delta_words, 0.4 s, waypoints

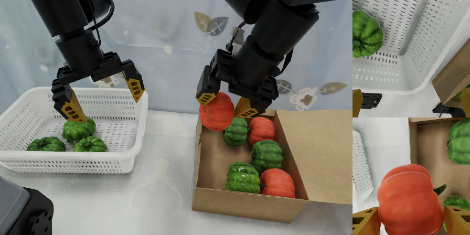R 92 232 299, -25 94 22, 95 28 -12, 56. L -120 246 305, 25 96 -9, 90 -20 39, 93. Camera 405, 2 66 75, 100 -3 0

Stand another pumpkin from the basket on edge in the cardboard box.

R right 30 down 6 near 5 tipnear 4 tipright 12 close 10 L left 45 down 21 near 11 tipaway 4 cw 16 tipleft 10 close 4
